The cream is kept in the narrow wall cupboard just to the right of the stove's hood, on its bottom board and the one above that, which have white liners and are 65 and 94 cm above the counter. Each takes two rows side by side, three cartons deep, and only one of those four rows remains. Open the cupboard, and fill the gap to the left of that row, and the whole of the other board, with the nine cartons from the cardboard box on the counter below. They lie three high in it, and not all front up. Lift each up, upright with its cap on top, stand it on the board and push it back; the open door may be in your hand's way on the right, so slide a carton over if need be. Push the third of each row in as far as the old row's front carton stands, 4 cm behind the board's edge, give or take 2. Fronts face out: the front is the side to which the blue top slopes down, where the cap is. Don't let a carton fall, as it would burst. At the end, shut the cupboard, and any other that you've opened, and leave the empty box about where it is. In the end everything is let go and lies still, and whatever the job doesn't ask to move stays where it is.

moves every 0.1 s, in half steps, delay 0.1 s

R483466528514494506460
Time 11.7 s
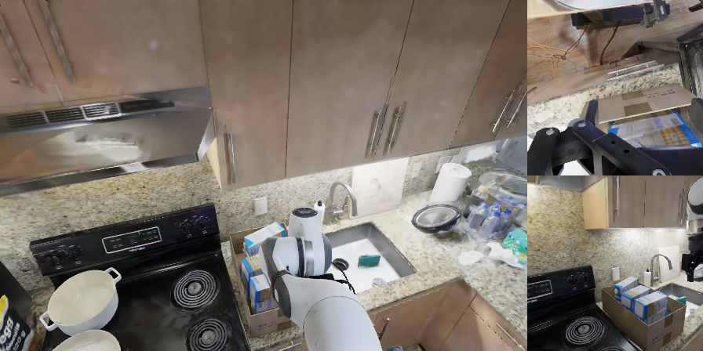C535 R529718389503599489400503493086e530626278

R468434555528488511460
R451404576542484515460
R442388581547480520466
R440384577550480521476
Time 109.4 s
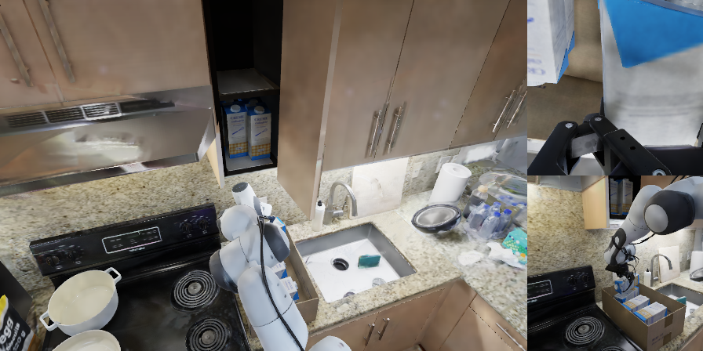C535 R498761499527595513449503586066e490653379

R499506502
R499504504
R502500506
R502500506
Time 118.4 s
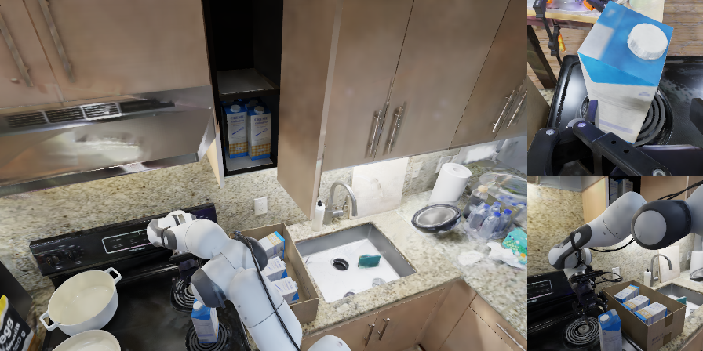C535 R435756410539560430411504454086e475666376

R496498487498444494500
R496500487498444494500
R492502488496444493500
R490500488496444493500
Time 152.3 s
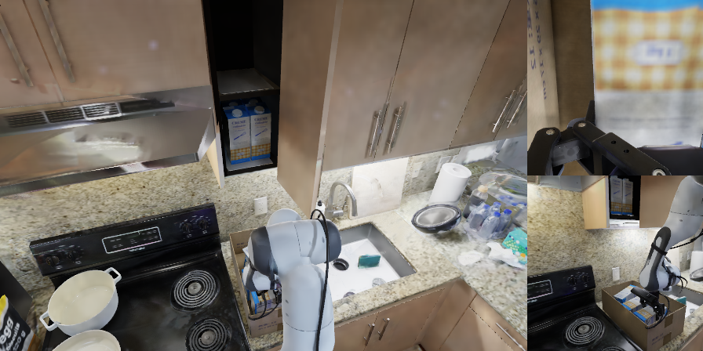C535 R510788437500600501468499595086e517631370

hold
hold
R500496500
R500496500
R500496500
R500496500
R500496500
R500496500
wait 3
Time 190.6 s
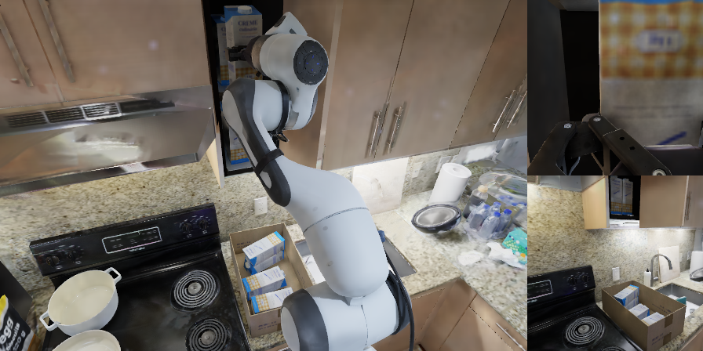C535 R485541462463512592407500462067e533614319

R501496502
R503498497
R505500495
R503502495
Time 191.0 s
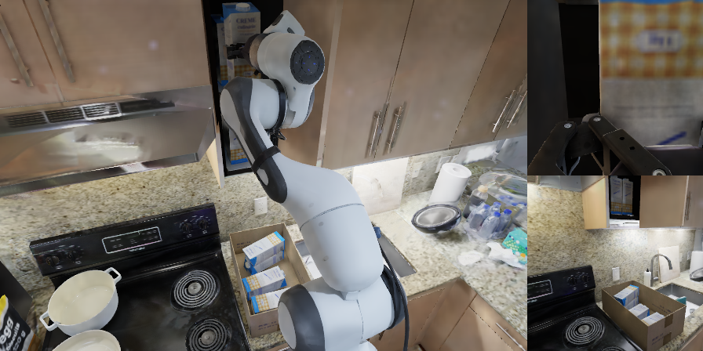C535 R485540463463511592407500463067e532614321

R501506496
R501506496
R501506496
R490504524
R482504553
R475502575
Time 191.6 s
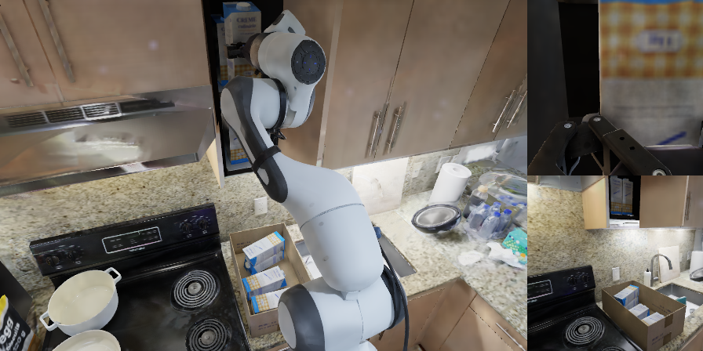C535 R485541464462511592408499462067e531614323

R469498596
R465492605
R463488604
R466488595
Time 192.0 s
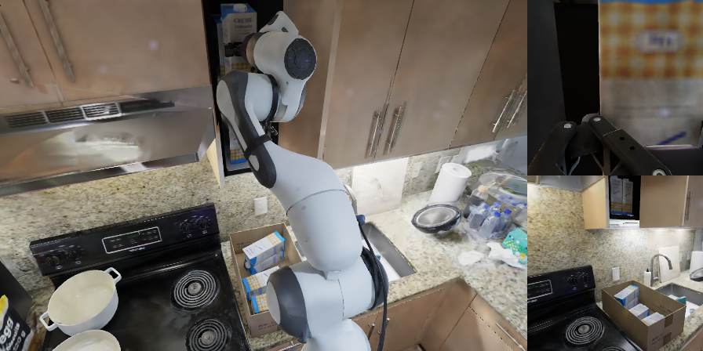C535 R481542477462511592408499462067e526615333

R469488583
R479494560
R492502540
R504516522
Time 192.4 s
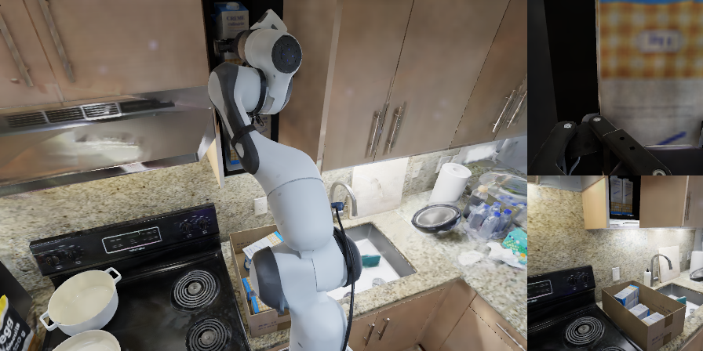C535 R475542486461510592408500461067e520618344

R513528509
R518524503
R517532501
R514538498
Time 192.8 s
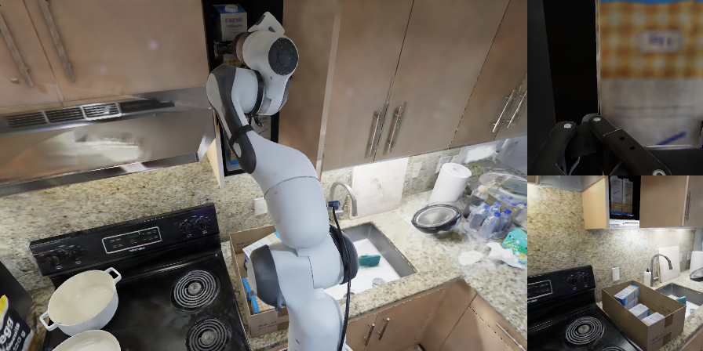C535 R475544488462511592408500462067e519618345

R511536495
R507534490
R507536488
R505534488
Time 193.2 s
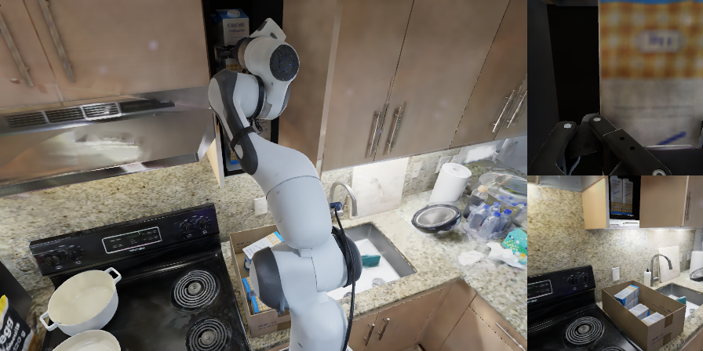C535 R476547489462510592407499462067e520617343

R505532488
R504532486
R504526486
R503522487
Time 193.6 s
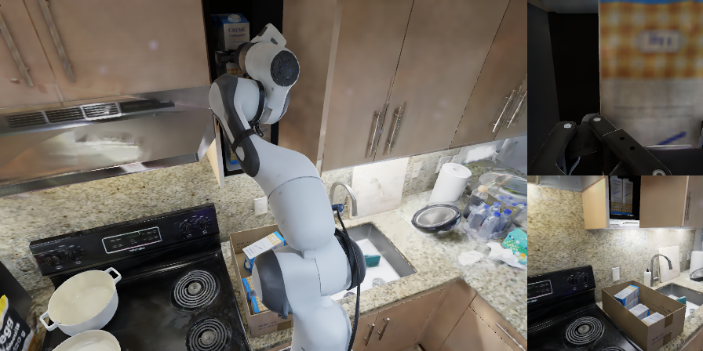C535 R476550489462511592408499462067e521617341

R503516487
R503512489
R503510489
R503510489
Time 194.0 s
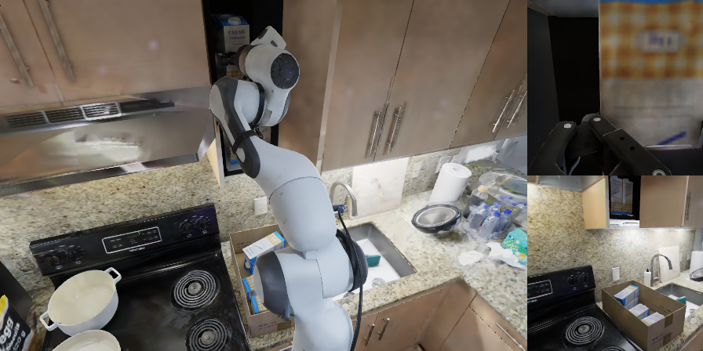C535 R476551488462511592408499462067e522616340

R504508491
R504508493
R503510497
R504510501
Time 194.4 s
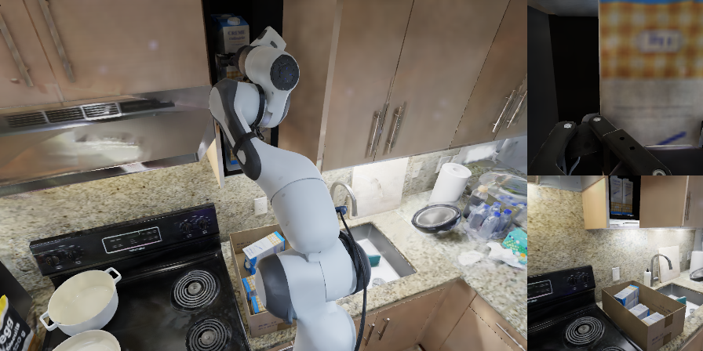C535 R476551487462510592408501462067e523616338

R503508503
R502508506
R502508506
R502508506
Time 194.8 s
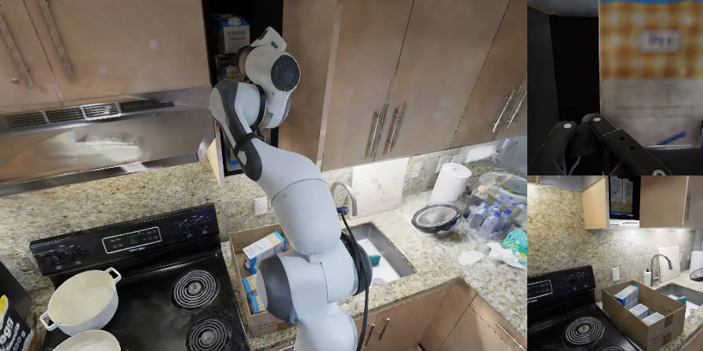C535 R477551487462510592407500462067e523616338

R502508506498500499514
R501508504498500499512
R510514476498500499512
R519520449498500499505
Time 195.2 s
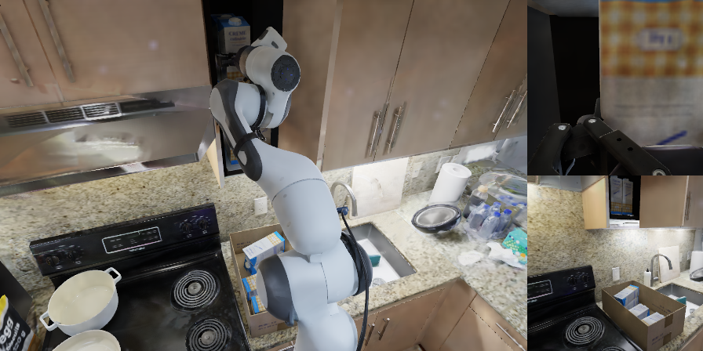C535 R477550486463510592407500462080e524616336

R518526451
R522536438
R526542428
R521544442
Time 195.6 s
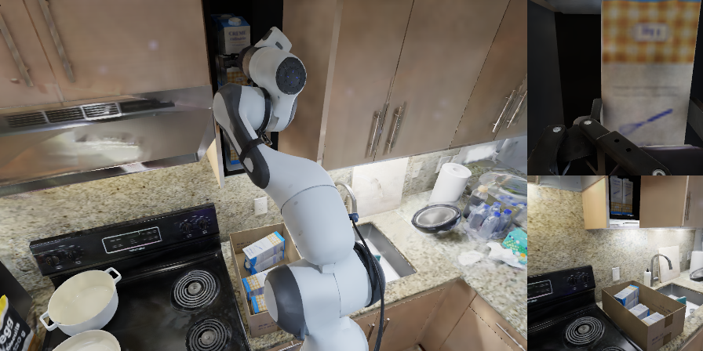C535 R481550477463509592407501463079e528615329

R518566460
R517588479
R516590498494500500460
R516582506496500499460
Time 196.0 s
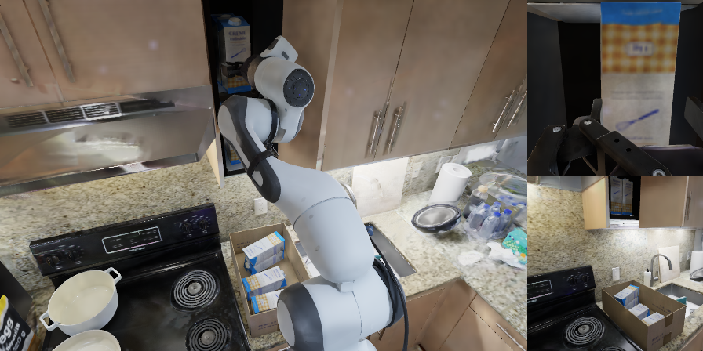C535 R483556472463510592407500462075e532614321

R510558512498500499460
R504538515498500499461
R500526523497500497471
R496520530499498496481
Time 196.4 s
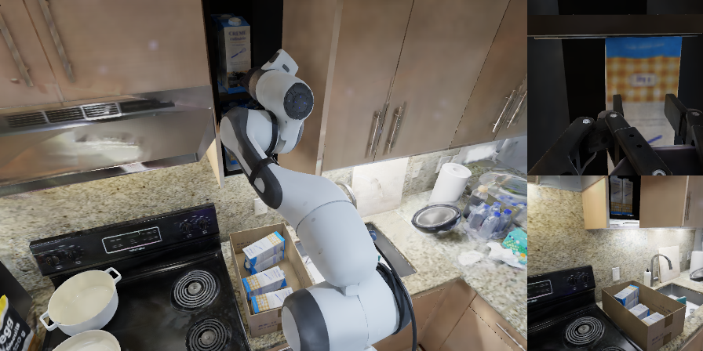C535 R483561473463511592407499463035e533614319

R489518549499498498491
R479516566
R471510583
R463506591
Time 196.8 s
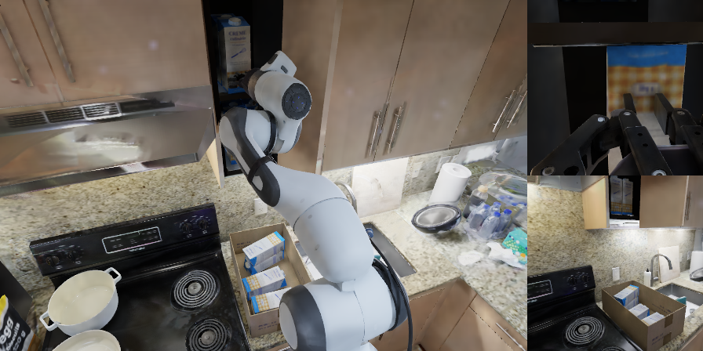C535 R482563477463511592407499463026e532614322

R466504580
R466508580
R465508576499496496500
R465510574499496496500
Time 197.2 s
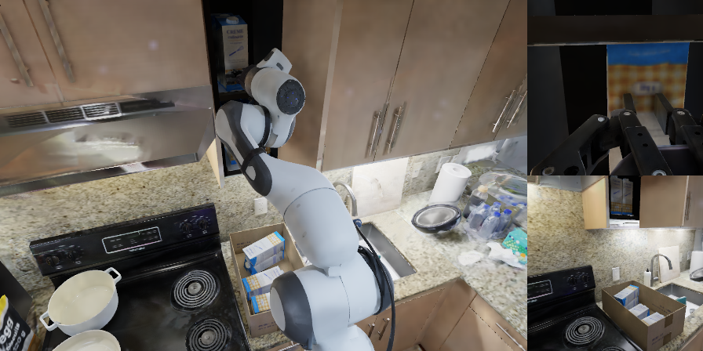C535 R480562483463510592407498463026e528614328

R465512570499496496500
R469512559499496496500
R469514552498496494500
R470514550496496495500
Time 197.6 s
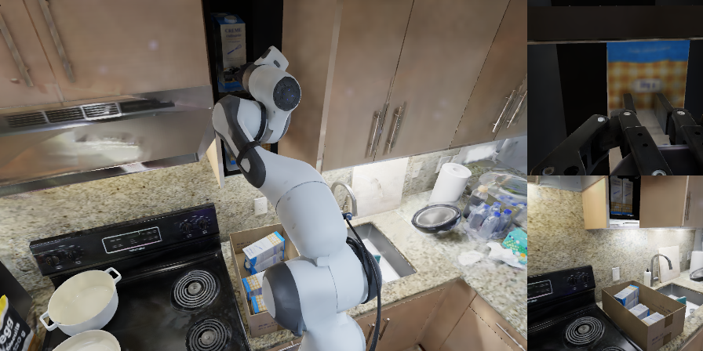C535 R478561488463509592407499463026e525615334

R470516548496496495500
R470516548496496495500
R470518548496496495500
R471518545496496495500
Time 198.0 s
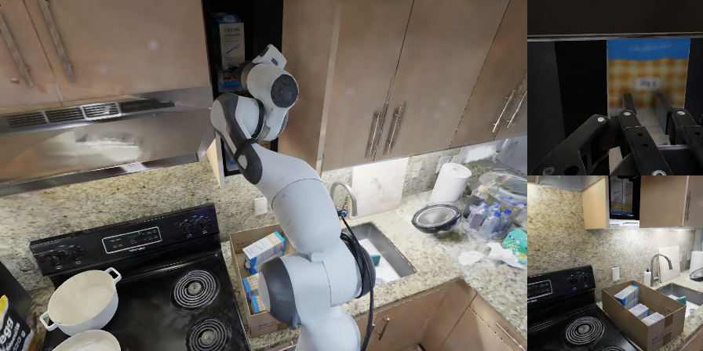C535 R477561491463510592407499463026e524616336

R474520540496496495500
R476520534496496495500
R478520531496494495500
R477522529496494495500
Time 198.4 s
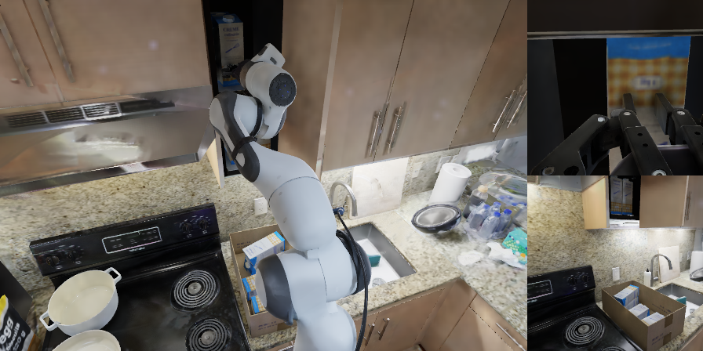C535 R476561493463509592407499463026e522616338

R479522529496496495500
R478522527496496495500
R478522527496496495500
R478522527496496495500
R494522493496498495500
R511522457496498495500
R530522415
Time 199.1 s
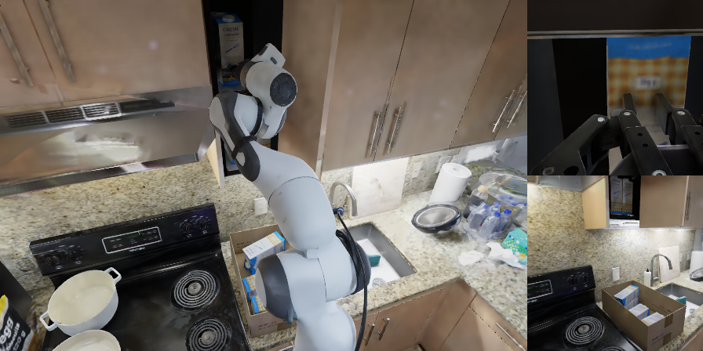C535 R477561492463510592407500463026e524616335

R547522377496500499500
R550560368481500497500
R549604372467502495500
R540654404452504493500
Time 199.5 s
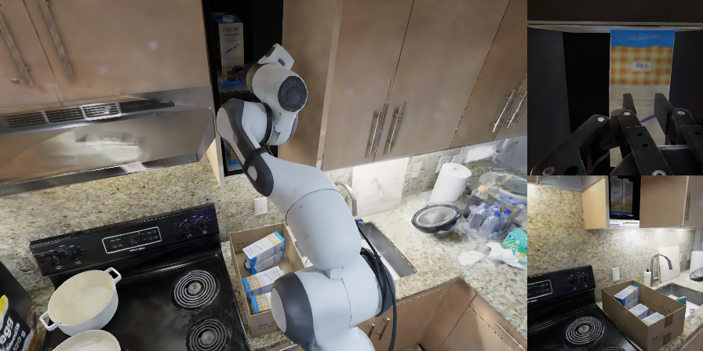C535 R484561476465513593407500464026e531614323

R531684431445508490500
R525696456443512491500
R521698469444514493500
R518694476446516494500
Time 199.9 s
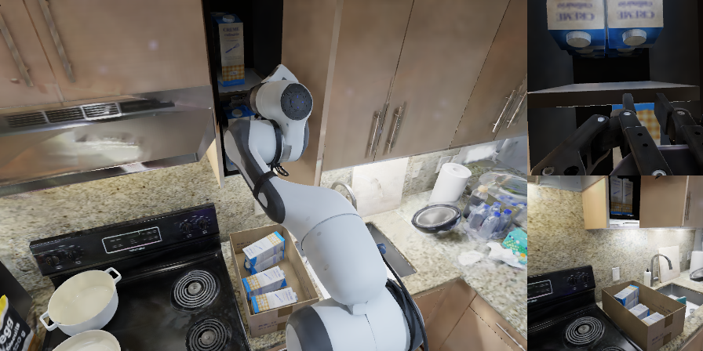C535 R487585467470537588405497469026e535615310

R516688477448518494500
R516682477453520494500
R516678475455522494500
R516676475457522495500
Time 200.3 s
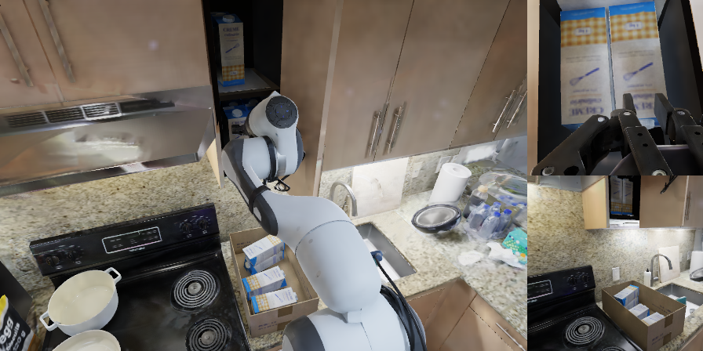C535 R487611465479558579403494478026e533615307

R516676475459524495500
R514674475462524496500
R514672475463524496500
R512670476465526495500
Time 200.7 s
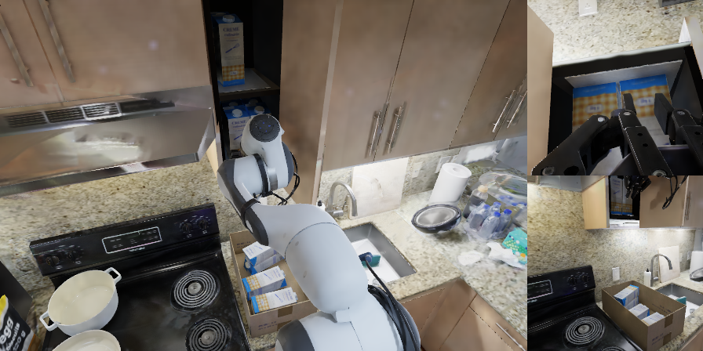C535 R487636462489572569401495490026e530615306

R511670478467526495500
R508668483469528494540
R504668486470528496540
R502666493472530495540
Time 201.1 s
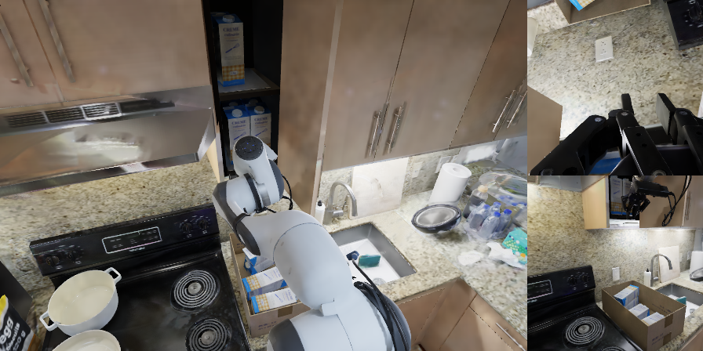C535 R487661459500581559400498502039e527615309

R499664498476530496540
R494662510479534498537
R489660522483534499528
R482658534487538499518
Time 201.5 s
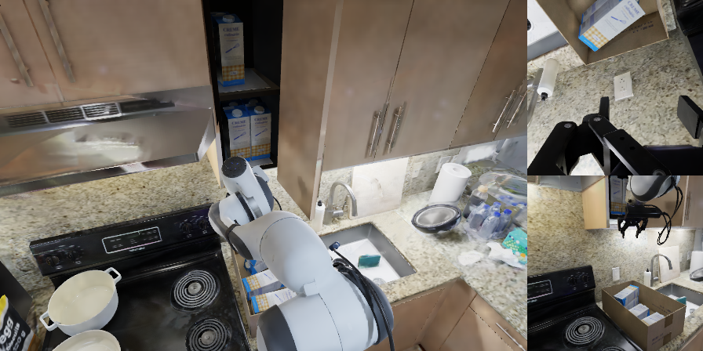C535 R485685458511587548402502518076e523614317

R477656544492540500509
R474658547496542501500
R470656550499544502500
R469654552503546503500
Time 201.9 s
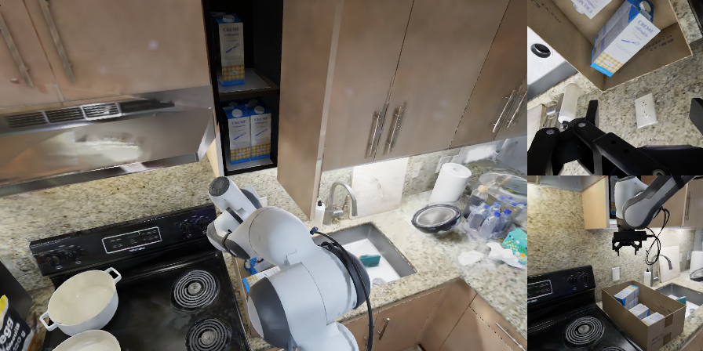C535 R482709461523587543407506537086e519616332

R469654554507550502500
R477652565511554501500
R484650575513558501500
R492636591510562499500
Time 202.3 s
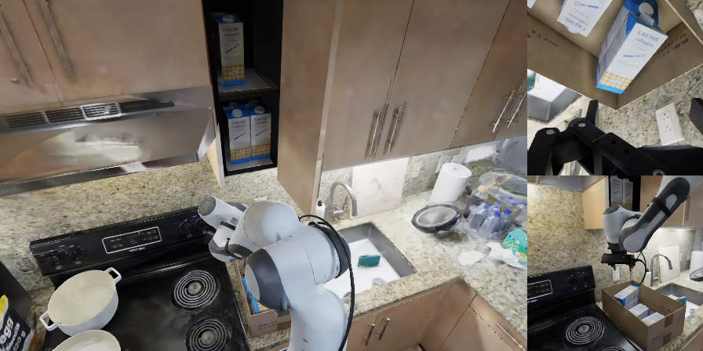C535 R479730467532585542419502559086e516622351

R501626608510562499500
R509602606508554498500
R513584598508546498500
R511556568503532497500
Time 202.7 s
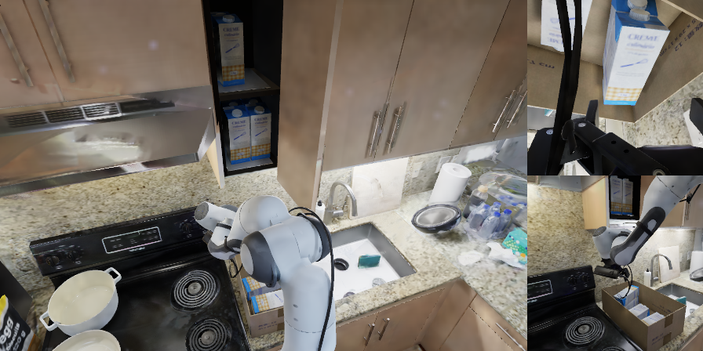C535 R479746480541584537437497578086e512632369

R507532542501520496500
R505516519500512494500
R504508507500508492500
R506506500498506492500
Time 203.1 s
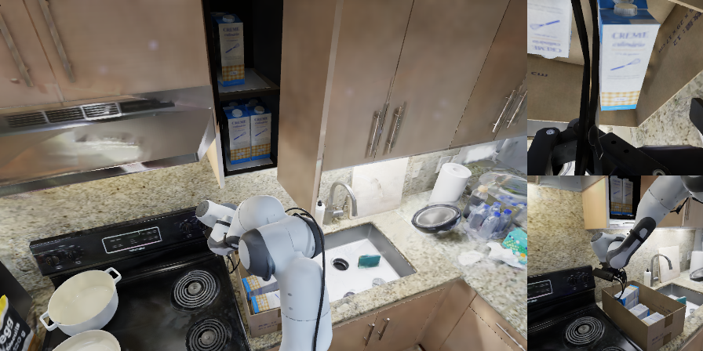C535 R479749485542583535442495581086e510637375

R508510500498506492500
R508512500496504495500
R504512501
R502508499
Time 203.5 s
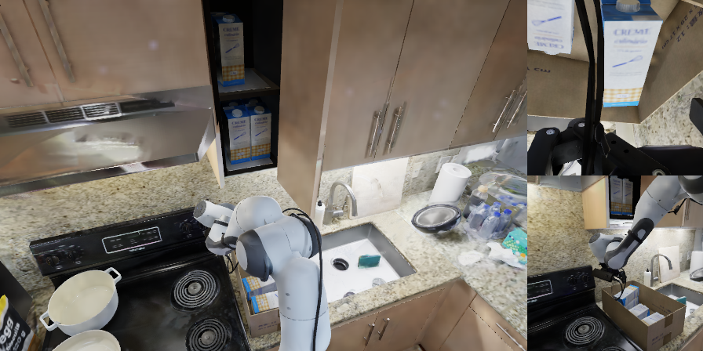C535 R480750485546582534443497582086e509638376

hold
hold
R499498496
R499498496
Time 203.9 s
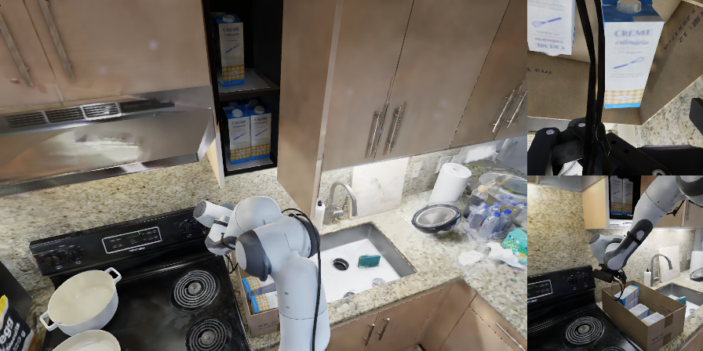C535 R480750486546582533444498583086e508639376

R501498496
R501498498
R501498498
R501498498
R501496498
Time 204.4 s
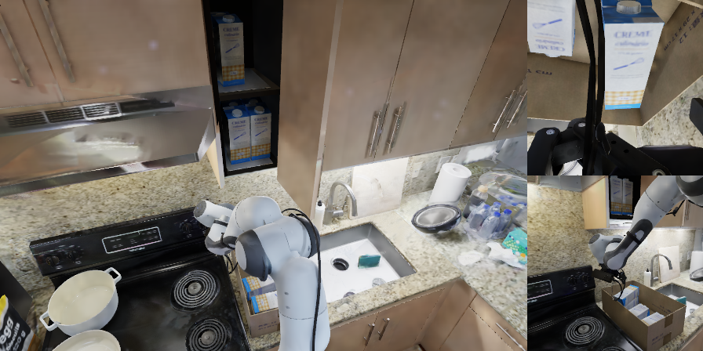C535 R480750486546582533444498583086e508639376

R501496498
R501496498
R501496498
R501496498
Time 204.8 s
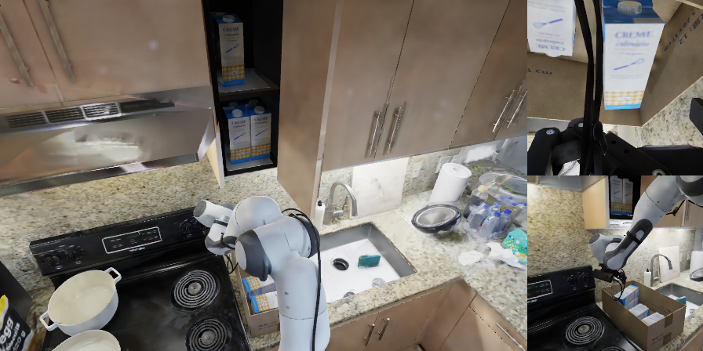C535 R480750485546583533444498583086e508639376

R501496498
hold
hold
hold
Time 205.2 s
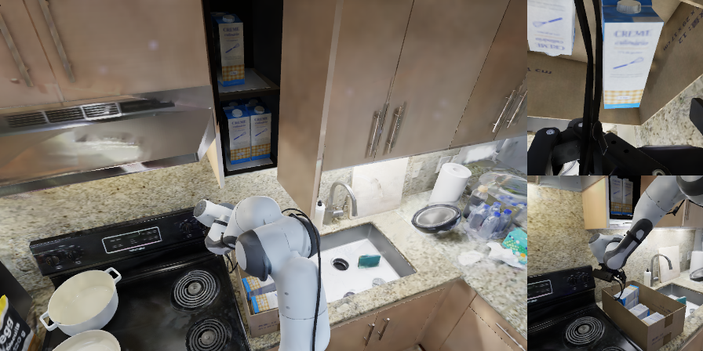C535 R480750486546583533444498583086e508639376

R501502498
R501502498
R518534514497502503500
R535566530493504504500
R552600546490504507500
R556626561490504509500
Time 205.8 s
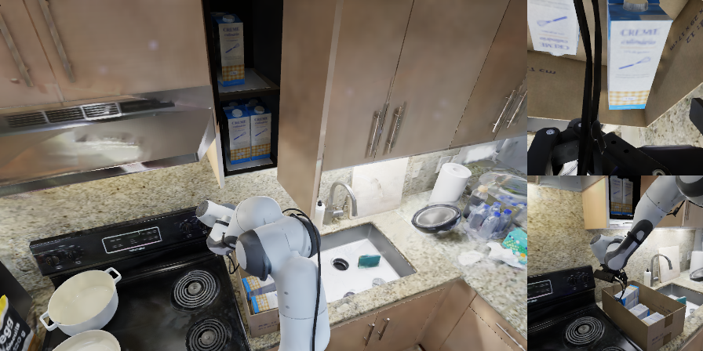C535 R485754486547583529446501584086e509641379

R547624566493502512500
R535614565495500512500
R518590557497500511500
R508572550498498509500
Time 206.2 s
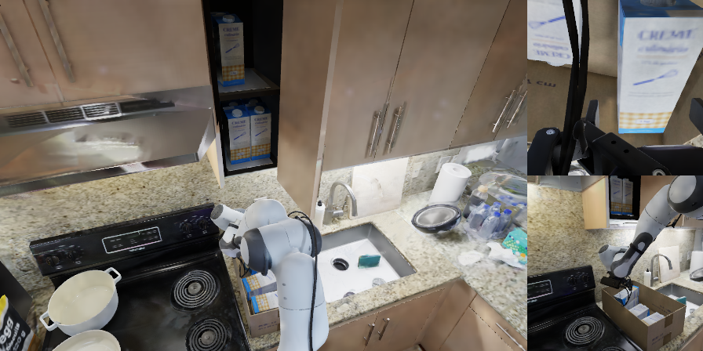C535 R495770491546586524447504585086e511649385

R500558544500498508500
R499554540502498508500
R501550535502498508500
R503550534502498508500
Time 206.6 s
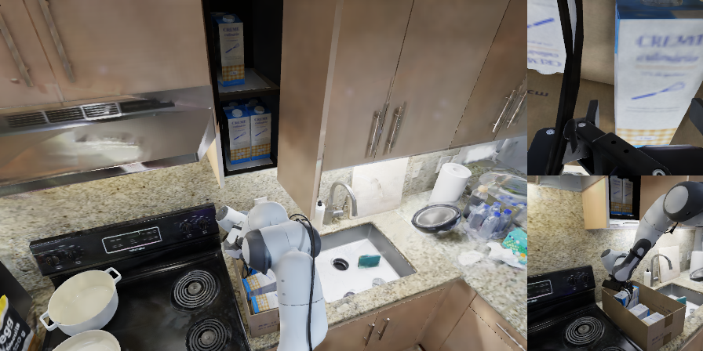C535 R496776493545586523448505585086e512653389

R503548532502498508500
R505550532502498508500
R507556531502498508500
R511562530500498508500
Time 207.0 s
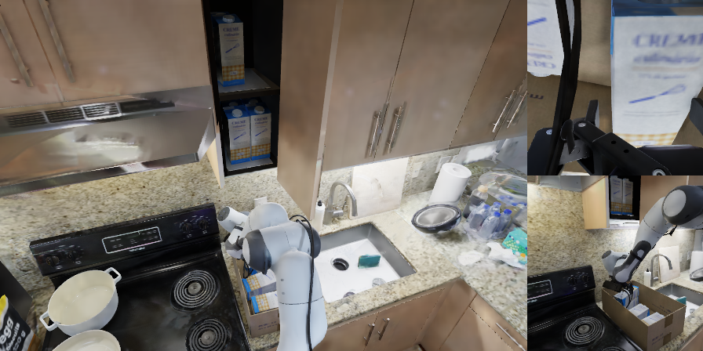C535 R497777495544587524447504585086e512656390

R509558526500498506500
R506548523500498506500
R502536520
R499528517
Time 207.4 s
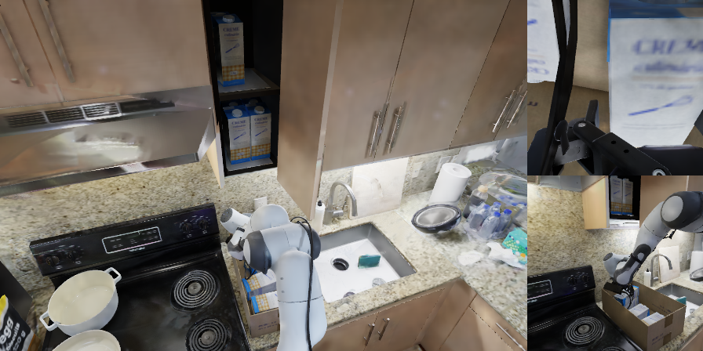C535 R498781496544587523447504585086e512658392

R497524518
R496522516
R496520516
R496514514
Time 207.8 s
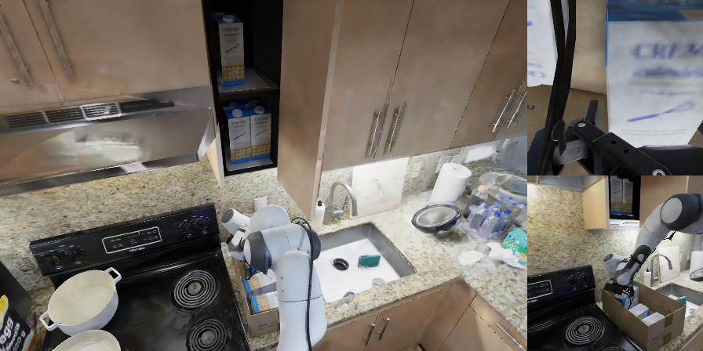C535 R498784497542588523447503585086e513660392

R496506509
R497500505
R496496501
R498496499
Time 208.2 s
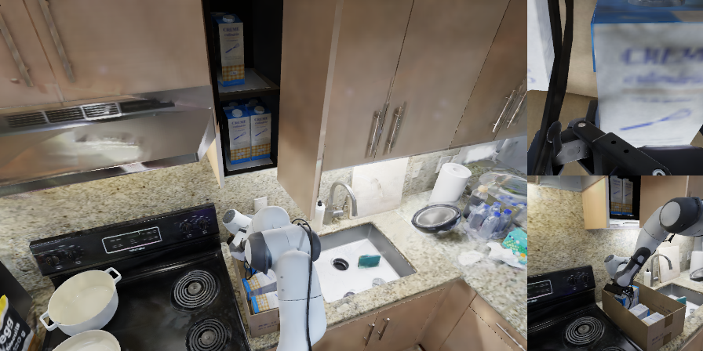C535 R498785499541588524447502585086e513661393

R499498496
R499498496
R499498496
R499498496
R499498496
R499498496
R499498496
R501498496
R501498496
R501498496
R501498496
R501498496
R503498497
R503498497
R503496497
R502496499
R502496499
R502496499
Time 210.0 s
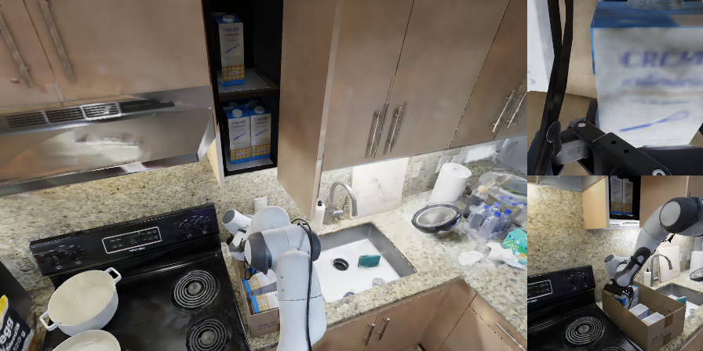C535 R498785498541588524446502584086e513661393

R502498499502500499460
R502498499502500499460
R502500499502500499460
R501500504502500499460
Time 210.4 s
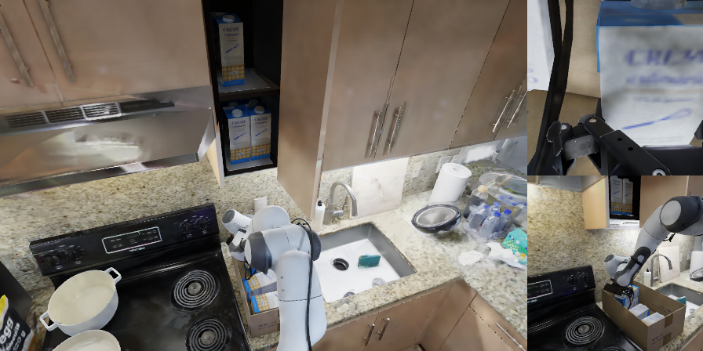C535 R498784498541588524446502584069e513660393

R501502504502500499460
R501502504502500499460
R501502504502500499460
R501504504502500499460
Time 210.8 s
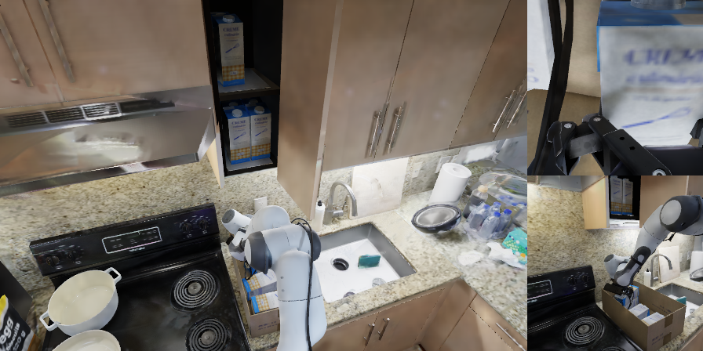C535 R498784498541588524446502584067e513660393

R503502503
R501502504
R501502504
R501502504
R501474504
R501446504
R501448504
R501448504
